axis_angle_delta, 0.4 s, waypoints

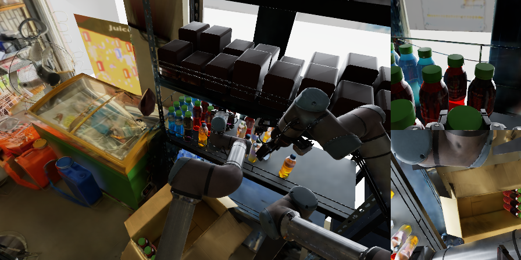R 171 -201 434, 26 -5 -96, 12 99 -1, 88. L 639 -471 227, 54 -72 -43, -81 -59 -3, 41. Camera -67 361 1055, 56 -48 -67, -65 -76 0

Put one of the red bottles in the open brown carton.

right position: 0.0 0.0 0.0; rotation: -0.37 -0.91 -0.21 0.1
left position: -5.3 10.3 1.5; rotation: -0.69 -0.32 0.65 1.9; gripper: 0.2
